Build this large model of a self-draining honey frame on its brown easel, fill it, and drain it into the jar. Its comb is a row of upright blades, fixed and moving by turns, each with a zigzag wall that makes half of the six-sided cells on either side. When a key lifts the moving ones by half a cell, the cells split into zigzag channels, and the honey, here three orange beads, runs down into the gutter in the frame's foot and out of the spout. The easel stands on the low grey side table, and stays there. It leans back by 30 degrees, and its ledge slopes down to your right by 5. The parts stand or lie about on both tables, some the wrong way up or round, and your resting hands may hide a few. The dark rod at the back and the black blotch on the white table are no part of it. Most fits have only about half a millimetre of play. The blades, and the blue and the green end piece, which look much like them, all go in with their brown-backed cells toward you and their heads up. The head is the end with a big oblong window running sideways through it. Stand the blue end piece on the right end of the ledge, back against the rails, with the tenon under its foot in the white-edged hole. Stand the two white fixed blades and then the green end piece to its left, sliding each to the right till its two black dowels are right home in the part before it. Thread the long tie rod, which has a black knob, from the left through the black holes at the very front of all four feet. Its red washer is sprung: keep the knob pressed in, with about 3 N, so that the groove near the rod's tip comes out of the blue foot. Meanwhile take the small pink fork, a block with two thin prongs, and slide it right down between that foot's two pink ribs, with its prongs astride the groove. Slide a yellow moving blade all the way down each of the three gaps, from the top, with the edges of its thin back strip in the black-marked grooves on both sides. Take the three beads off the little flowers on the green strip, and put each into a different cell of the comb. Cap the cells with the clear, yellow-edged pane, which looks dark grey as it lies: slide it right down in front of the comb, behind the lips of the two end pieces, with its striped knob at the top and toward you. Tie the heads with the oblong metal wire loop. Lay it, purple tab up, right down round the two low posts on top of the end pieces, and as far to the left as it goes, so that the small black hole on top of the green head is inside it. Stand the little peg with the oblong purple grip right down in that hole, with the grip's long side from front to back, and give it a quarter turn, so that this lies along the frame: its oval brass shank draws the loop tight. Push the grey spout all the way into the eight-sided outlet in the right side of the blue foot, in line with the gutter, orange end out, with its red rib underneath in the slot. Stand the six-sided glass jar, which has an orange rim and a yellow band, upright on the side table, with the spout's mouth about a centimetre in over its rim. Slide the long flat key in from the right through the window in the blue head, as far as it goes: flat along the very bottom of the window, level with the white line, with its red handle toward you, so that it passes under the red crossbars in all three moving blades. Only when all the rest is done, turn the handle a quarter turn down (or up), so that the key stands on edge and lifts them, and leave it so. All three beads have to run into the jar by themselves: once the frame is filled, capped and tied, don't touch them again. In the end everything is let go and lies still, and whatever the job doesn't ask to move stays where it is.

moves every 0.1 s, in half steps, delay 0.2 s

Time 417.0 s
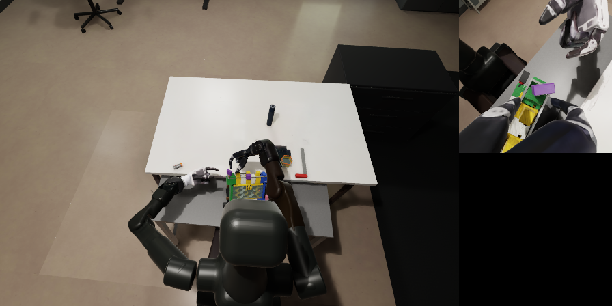C558 R512782395458571443444529578059e560728346 L488780389594472482530549582053e413769320

R583462452513520491507 L506502502
R595464455517522491500e620378464 L512506501e497476514
R594466464518522493500e610408463 L514508501e499472518
R589474482516524497500 L518508503
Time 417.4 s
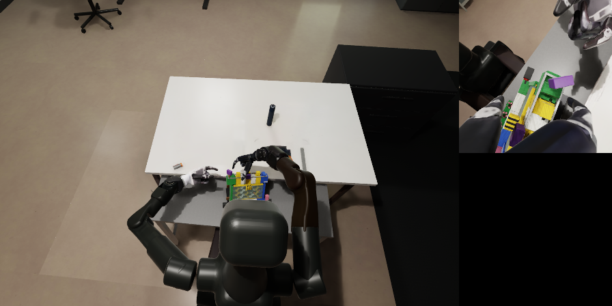C558 R522780387458578454454526585078e576707344 L489780389594471483530549582053e413767321

R588488492516524495500 L520504507
R578494493514520493500 L522504506
R576502501512520493500 L524508504500498500500
R575508509514520495500e555498482 L524510506e511488517
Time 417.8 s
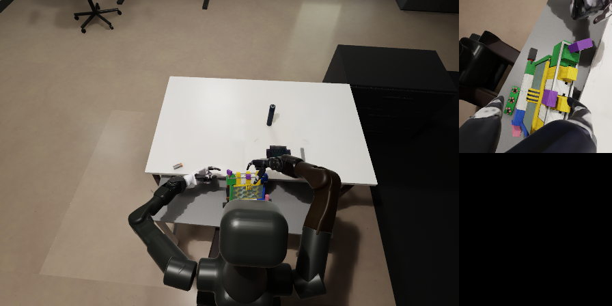C558 R538778384455584469468517593078e591697339 L492781390594472482530549582053e414765324

R577516513514520493500e555506484 L524508506e511486519
R575520519512522495500 L526506506
R576528521510522495500 L524504506
R572528525510520493500 L522506506
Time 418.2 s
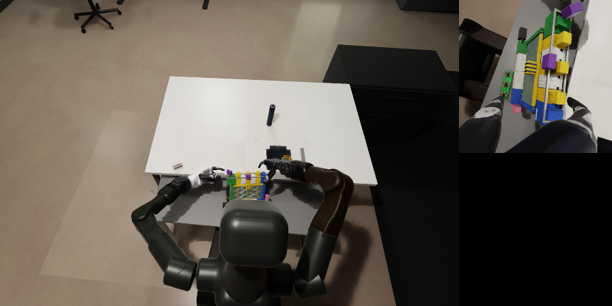C558 R551780388456588484481508598078e599696336 L497782391595473483529549582053e417765326

R568530529510518493500 L520508505
R565530536510516495500 L518508505500498502500
R565532538510516495500 L518508505
R544524523504512496500 L512504503
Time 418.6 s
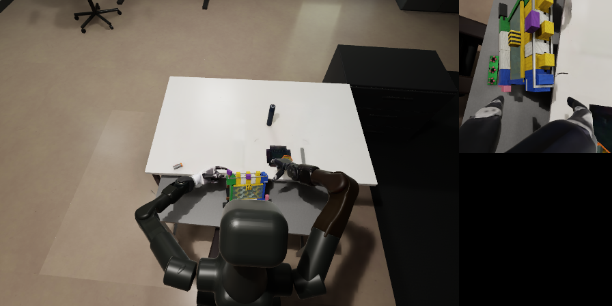C558 R564784394458591497493500600078e604699335 L501783392595473483528549582053e420766328

R538526524504510496500 L510504501e505486512
R543530537508512495500 L510506503e505486512
R549536543508514495500 L510506503
R547542541506512496500 L508504505
